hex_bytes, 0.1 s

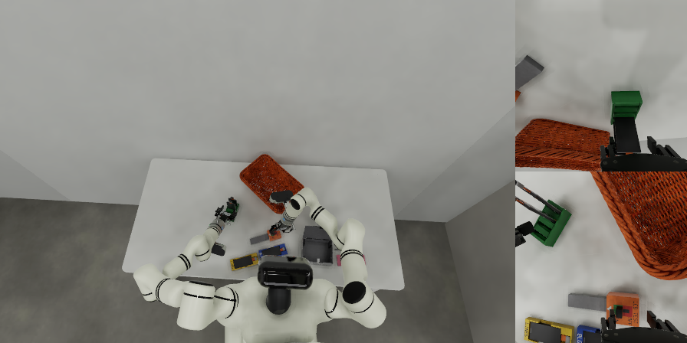R 77 1354 436, -23 97 -6, 93 24 27, 53. L -153 1317 525, 21 64 74, -96 -1 28, 53. Camera 1405, -1 87 48, 100 1 0

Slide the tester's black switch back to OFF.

8057FF8338008008002458008008008008008001E8
